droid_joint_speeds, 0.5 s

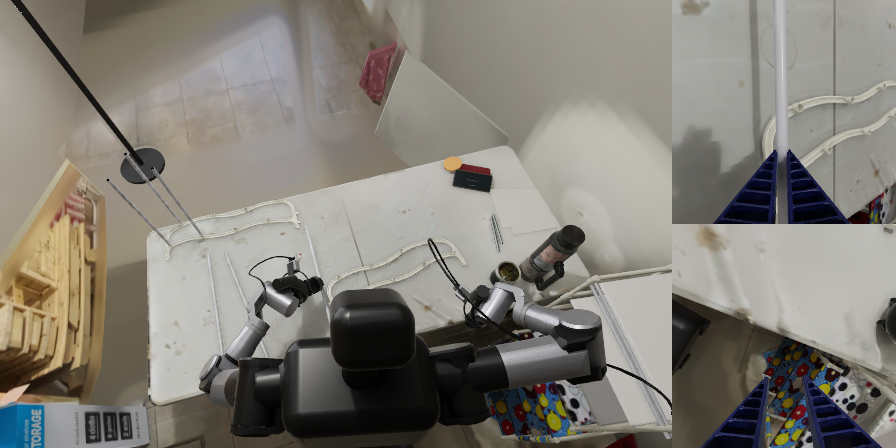R joints -27 -101 63 -121 -58 42 -78, 230 -448 112, 18 -7 -98, 60 -78 16, 33. L joints -15 34 -24 -110 39 61 39, 386 95 95, 44 -43 -79, 16 -83 54, 11. Camera -90 33 1447, 47 -1 -88, -6 -100 -2

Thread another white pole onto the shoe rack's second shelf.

[-0.38, 0.77, -0.41, 0.26, -0.42, 0.84, 0.11, 0.67, 0.13, -0.62, -0.22, 0.35, -0.11, -0.74, 0.09, 1.00]
